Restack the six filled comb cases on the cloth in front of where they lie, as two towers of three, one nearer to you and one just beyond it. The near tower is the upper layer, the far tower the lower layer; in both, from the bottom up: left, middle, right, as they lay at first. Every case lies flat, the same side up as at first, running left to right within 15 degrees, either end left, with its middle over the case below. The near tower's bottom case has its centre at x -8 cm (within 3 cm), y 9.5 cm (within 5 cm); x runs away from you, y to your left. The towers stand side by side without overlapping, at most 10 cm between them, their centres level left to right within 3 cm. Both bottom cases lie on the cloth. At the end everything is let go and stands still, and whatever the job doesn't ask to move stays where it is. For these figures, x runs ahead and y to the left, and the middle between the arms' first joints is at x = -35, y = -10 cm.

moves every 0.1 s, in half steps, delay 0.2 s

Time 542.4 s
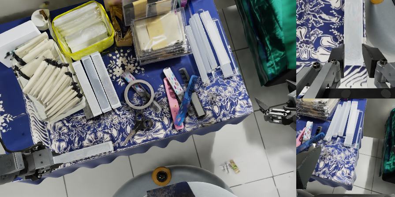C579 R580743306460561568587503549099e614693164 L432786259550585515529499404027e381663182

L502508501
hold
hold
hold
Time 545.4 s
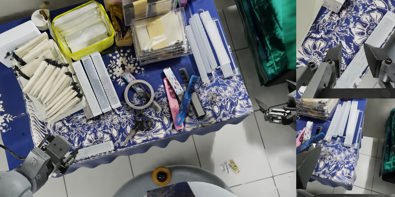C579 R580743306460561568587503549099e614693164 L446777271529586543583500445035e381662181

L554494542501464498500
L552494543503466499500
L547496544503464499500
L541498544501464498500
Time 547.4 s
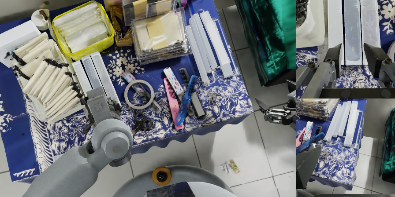C579 R580743306460561568587503549099e614693164 L463778304480585548592500539035e410722210

L498510508
L501506504
hold
hold
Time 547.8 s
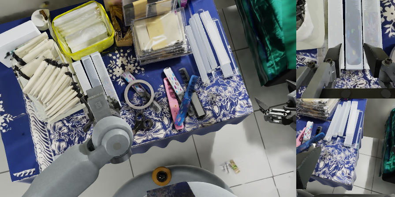C579 R580743306460561568587503549099e614693164 L463780305479585548592500539035e411722211

hold
hold
hold
hold
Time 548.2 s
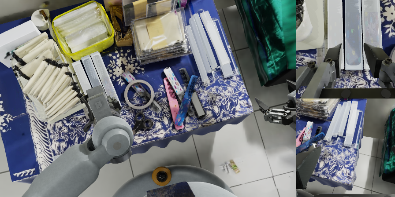C579 R580743306460561568587503549099e614693164 L463780305480585548592500539035e411722211

L499502502
L497504501
L497506501
L498510499
L498512499
L499512497
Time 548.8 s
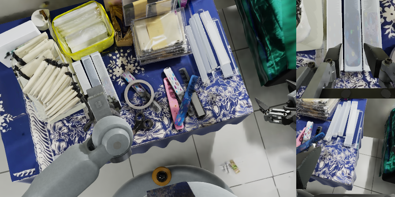C579 R580743306460561568587503549099e614693164 L463781306480585549592499539035e411722211

L499508497
L499504497
hold
hold
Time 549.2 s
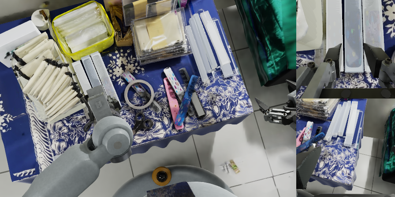C579 R580743306460561568587503549099e614693164 L463782306480585548592500539035e411722211

L500508500500500500493
L499512502500500500493
L498510499500500500495
L500504500
hold
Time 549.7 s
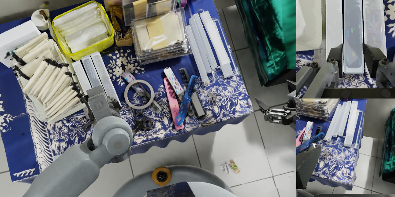C579 R580743306460561568587503549099e614693164 L463784306480585549592499539029e411722211

L501500498500500500471
L501500498500500500471
L501500498500500500474
L500500500500500500474
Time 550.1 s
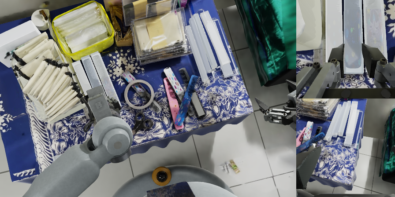C579 R580743306460561568587503549099e614693164 L463784306480585549592499539027e411722210

L500500500500500500474
hold
L501486496
L502474494
L507464492500504500490
L505462489502506501490
L507472479502518501490
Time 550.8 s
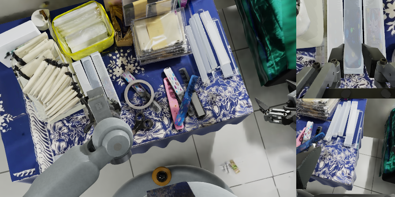C579 R580743306460561568587503549099e614693164 L463781304480585548592500538027e409721209

L508484467500528500490
L508492454500534500490
L508492452501538498490
L499496449500540500490
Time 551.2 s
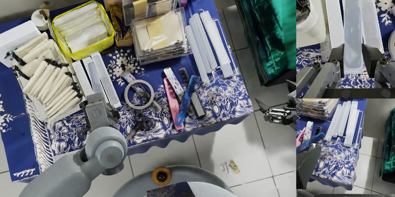C579 R580743306460561568587503549099e614693164 L464777298489585551598500522027e402714205

L492496451500540500490
L488496450500540500490e436396463
L482496450500540500490e444388466
L472496454500540500490
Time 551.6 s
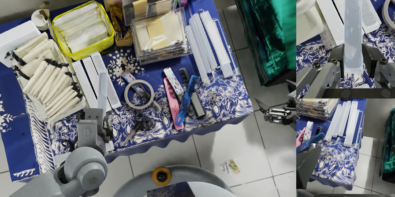C579 R580743306460561568587503549099e614693164 L463777287504585552600499493027e390697195

L468498454500540500490
L461498457499540502490
L459500458499538502490
L451500462501538503490
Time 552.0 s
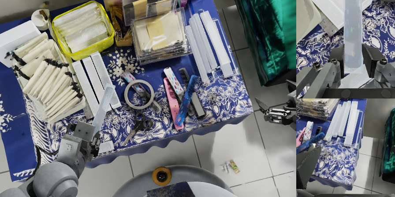C579 R580743306460561568587503549099e614693164 L457776278520585548593499463027e382676187

L449502461500538500490
L446502464499538502490
L445502468501538503490
L448502471501536503490
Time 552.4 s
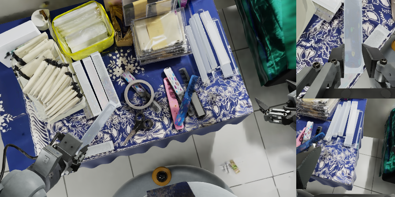C579 R580743306460561568587503549099e614693164 L449776269534585541578499438027e381660181

L447502475499536502490
L453502481500538500490
L454504488501538503490
L461508490501538503490
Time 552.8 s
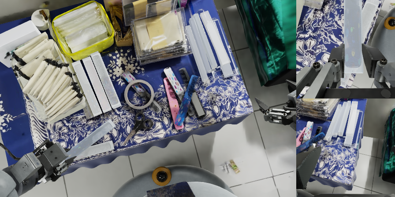C579 R580743306460561568587503549099e614693164 L441776262545585529557498418027e381654179

L472510496502538501490
L480516502502526501490
L487518507501516503490
L494518505502512501490
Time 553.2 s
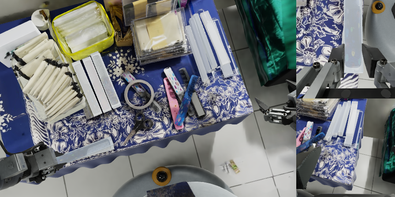C579 R580743306460561568587503549099e614693164 L436779260550585517534499406027e381657180

L498508508502506501490
L494508506
L498510506
L498512506
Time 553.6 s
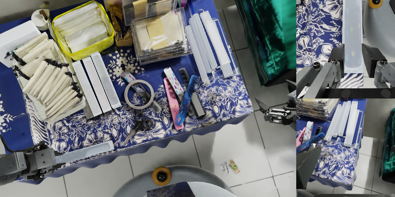C579 R580743306460561568587503549099e614693164 L435782260550585515529499404027e381660181

L499512502
L497512501
L499506502
L499502504
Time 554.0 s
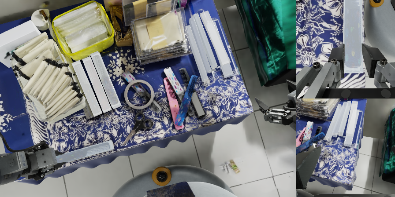C579 R580743306460561568587503549099e614693164 L435784260550585515529499404027e381661182

L499502504
L499502504
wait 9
L497500501500500500514
L497500501500500500509
L497500501500500500507
L499500502
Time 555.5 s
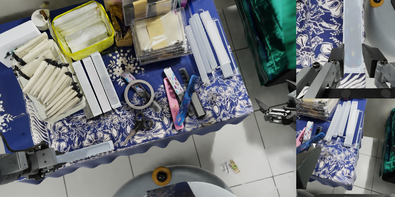C579 R580743306460561568587503549099e614693164 L435784260550585515529499404034e381662182

L502500501
L500498500
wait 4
L502486501
L499472502
L501466504500492500500
L503468503500484500500
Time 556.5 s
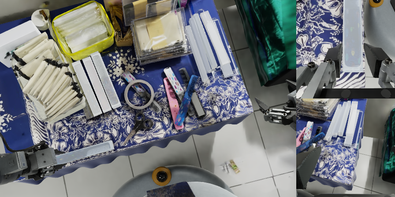C579 R580743306460561568587503549099e614693164 L435782260551585515529499404035e381660181

L513478506500472500500
L520486508500464500500
L533494508498464499500
L538498512498464499500
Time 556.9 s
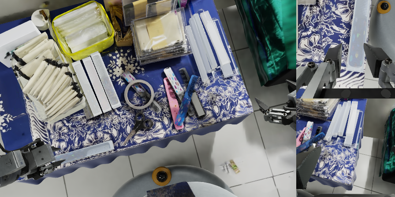C579 R580743306460561568587503549099e614693164 L436776263546585525547500412035e381655179

L548500519501464498500
L555502519501464498500
L559500525499464497507
L561500527499466497507
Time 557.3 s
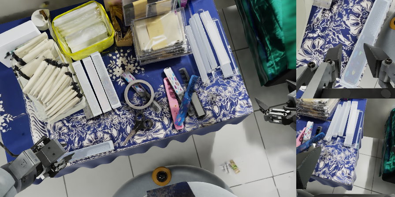C579 R580743306460561568587503549099e614693164 L443776268537585537570501428035e381657180

L563498532501466498505
L563500532498464499500
L562500536499464497500
L560498542501464498500
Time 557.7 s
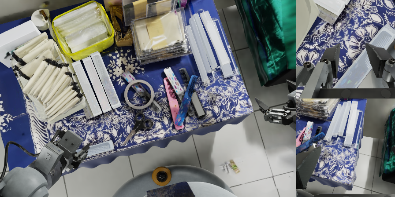C579 R580743306460561568587503549099e614693164 L454777275526585545587500450041e381669185

L552500543500464500500
L552498543501464498500
L540500546500464500500
L536504547500462500500
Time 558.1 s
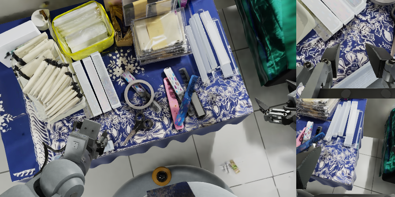C579 R580743306460561568587503549099e614693164 L465776284513585551597500476041e387690194

L527506548500462500500
L521508546498462499500
L510508549500462500500e557564560
L505510550500462500500e554552561
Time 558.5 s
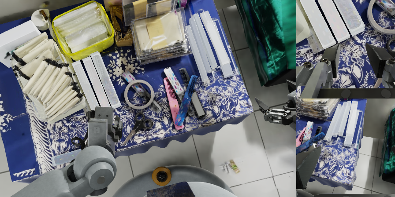C579 R580743306460561568587503549099e614693164 L471776293499585553600500503041e398709204

L499508529499478502500
L499508525500482500500
L491508529499478502500
L497506530498478499500
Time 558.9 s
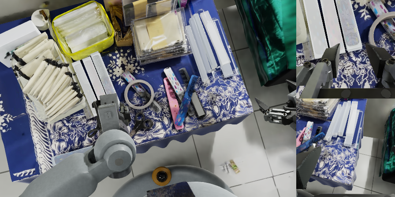C579 R580743306460561568587503549099e614693164 L472777301489585552598499522041e407719213

L494506519498484499500
L491504516499488502500
L494504513499488502500
L495504515500488500500
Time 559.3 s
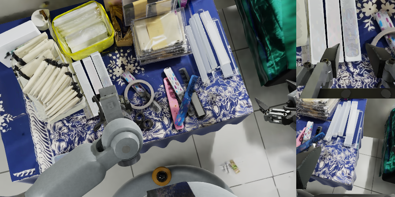C579 R580743306460561568587503549099e614693164 L472778305483585550594499534041e412722216

L495504511500492500500
L493508508
L496512505
L497514503e498496508
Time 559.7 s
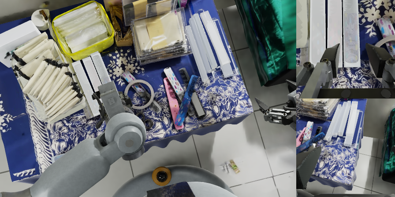C579 R580743306460561568587503549099e614693164 L471778308480585549592499539041e414724218

L498508499e496496507
L498504499
hold
L499504497
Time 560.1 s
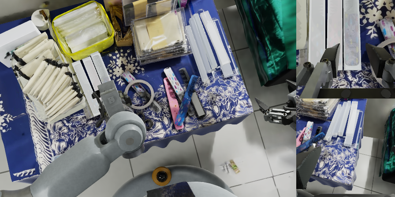C579 R580743306460561568587503549099e614693164 L471780309480585549592499539041e414723219

L501504498
hold
hold
hold
hold
